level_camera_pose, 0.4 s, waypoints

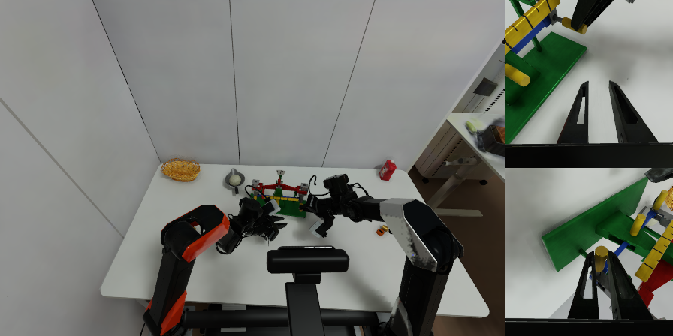R 185 698 481, -63 67 40, -70 -71 9, 11. L 104 710 425, 85 39 35, 38 0 -93, 21. Camera 773, 0 71 70, 100 1 0
R546675370437567540430429509011 L526678356585539535538500407021

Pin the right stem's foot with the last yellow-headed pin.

R547674372438567540429430509000
